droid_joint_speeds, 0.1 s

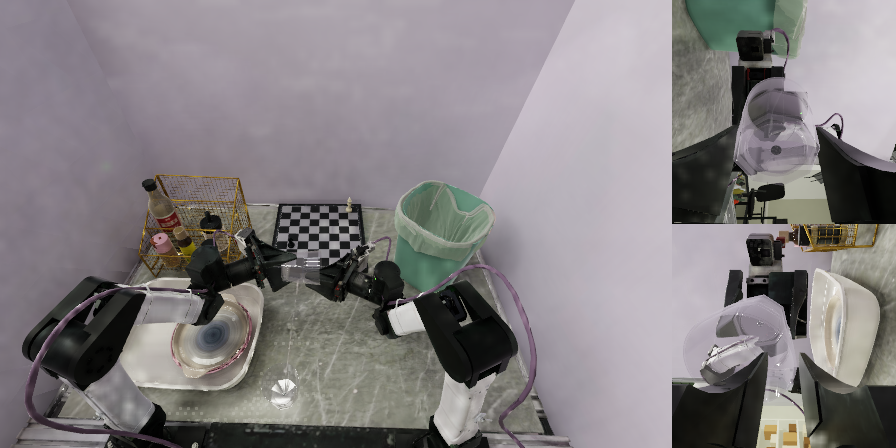R joints 24 105 38 67 -41 91, 325 -9 175, 42 91 0, 0 0 -100, 30. L joints -18 99 38 61 45 -92, 339 45 205, 46 -89 2, 1 3 100, 72. Camera -99 -64 803, 70 0 -71, 3 -100 2

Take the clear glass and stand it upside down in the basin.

[-0.29, -0.15, -0.17, 0.02, -0.27, 0.00, 0.65, 0.21, -0.11, -0.17, 0.11, 0.28, -0.02, 0.63]
